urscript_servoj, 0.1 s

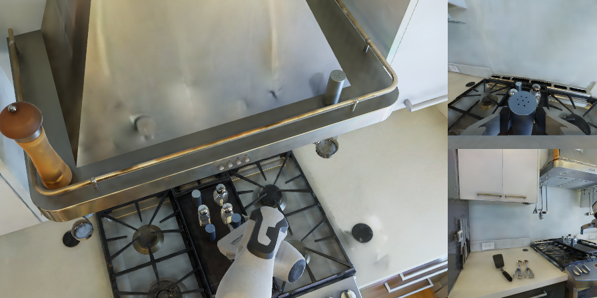R joints 2 5 -32 -137 104 136 -88, 516 -217 253, 83 27 -50, 29 -96 -2, 30. Camera -1 -2 1566, 50 -17 -85, -33 -94 -1
servoj([0.0289, 0.0872, -0.5601, -2.3986, 1.8106, 2.3820, -1.5429])
rq_move(158)

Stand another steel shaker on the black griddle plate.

servoj([0.0200, 0.2824, -0.5475, -2.3286, 1.9779, 2.3093, -1.6704])
rq_move(174)
